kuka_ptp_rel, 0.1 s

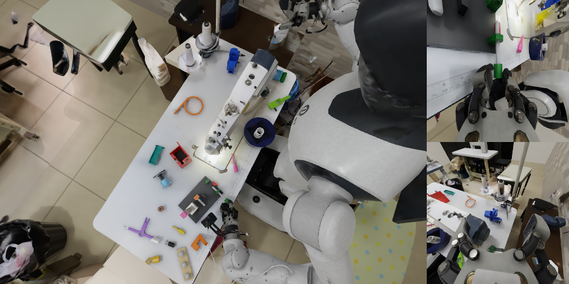R joints -111 -61 146 -119 -17 -44 53, 357 -432 337, 88 41 -25, 42 -91 -1, 120. L joints 130 -68 -115 -95 13 -50 -55, 151 316 35, 47 -70 -54, -16 -67 72, 18. Camera 237 308 1017, 12 -21 -97, -87 -50 0

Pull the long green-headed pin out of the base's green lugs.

L: PTP_REL {A1 0.78, A2 0.62, A3 0.40, A4 0.08, A5 0.15, A6 -0.23, A7 1.58}
L: GRIP(0.0)
